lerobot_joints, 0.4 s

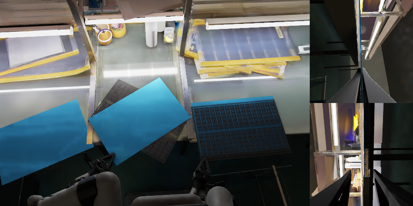R joints 55 51 -25 -134 116 -52 -45, 248 -210 5, 95 -31 -1, -1 0 -100, 39. L joints -2 74 -58 -92 118 6 -70, 298 222 5, 71 -71 6, -6 4 100, 3. Camera -15 34 1224, 43 -2 -90, -5 -100 0
{"right_j1.pos": 55.5, "right_j2.pos": 50.6, "right_j3.pos": -25.3, "right_j4.pos": -134.2, "right_j5.pos": 115.8, "right_j6.pos": -51.8, "right_j7.pos": -44.7, "right_grip.pos": 43, "left_j1.pos": -1.7, "left_j2.pos": 74.3, "left_j3.pos": -57.6, "left_j4.pos": -92.2, "left_j5.pos": 117.7, "left_j6.pos": 5.9, "left_j7.pos": -70.0, "left_grip.pos": 4}

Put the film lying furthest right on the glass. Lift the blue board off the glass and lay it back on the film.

{"right_j1.pos": 55.5, "right_j2.pos": 50.6, "right_j3.pos": -25.3, "right_j4.pos": -134.3, "right_j5.pos": 115.9, "right_j6.pos": -51.8, "right_j7.pos": -44.7, "right_grip.pos": 41, "left_j1.pos": -1.3, "left_j2.pos": 74.4, "left_j3.pos": -57.1, "left_j4.pos": -92.4, "left_j5.pos": 117.7, "left_j6.pos": 6.0, "left_j7.pos": -69.9, "left_grip.pos": 0}
